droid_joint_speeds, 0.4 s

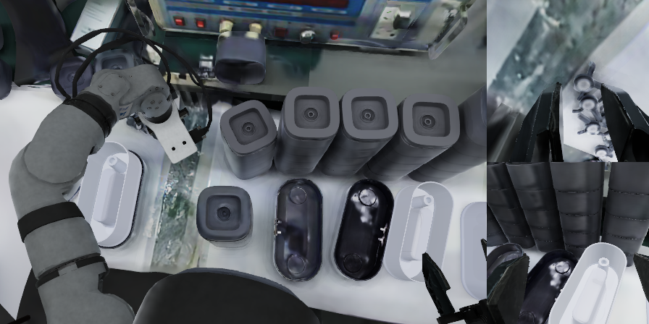R joints 16 -15 -70 -40 23 48 80, 166 -273 178, 88 39 -28, 39 -92 -6, 80. L joints -90 54 -108 38 -5 -34 -55, 315 186 26, -4 -4 -100, -66 75 0, 29. Camera 105 10 708, 25 4 -97, 18 -98 0

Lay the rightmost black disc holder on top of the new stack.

[0.00, 0.00, 0.00, 0.00, 0.00, 0.00, 0.00, 0.00, 0.05, -0.05, 0.00, 0.06, 0.02, -0.01, 0.05, 0.62]
